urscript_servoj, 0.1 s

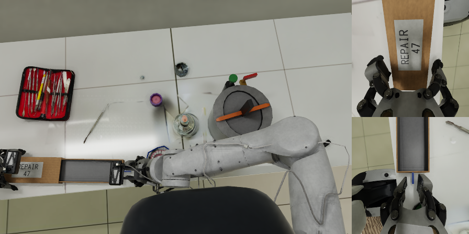R joints -9 -77 -27 -100 -18 13 24, 267 158 23, 8 67 -74, 99 -12 0, 27. L joints -10 -27 66 -53 87 -31 61, 311 527 24, -5 -46 -88, -99 11 0, 110. Camera 188 6 993, 26 -3 -97, -10 -100 0
servoj([-0.1605, -1.3474, -0.4671, -1.7422, -0.3197, 0.2236, 0.4276]) # right
rq_move(198) # right
servoj([-0.1760, -0.4760, 1.1454, -0.9286, 1.5261, -0.5452, 1.0691]) # left
rq_move(22) # left

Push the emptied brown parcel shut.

servoj([-0.1606, -1.3484, -0.4679, -1.7398, -0.3202, 0.2201, 0.4263]) # right
rq_move(240) # right
servoj([-0.1742, -0.4761, 1.1449, -0.9271, 1.5250, -0.5450, 1.0691]) # left
rq_move(63) # left
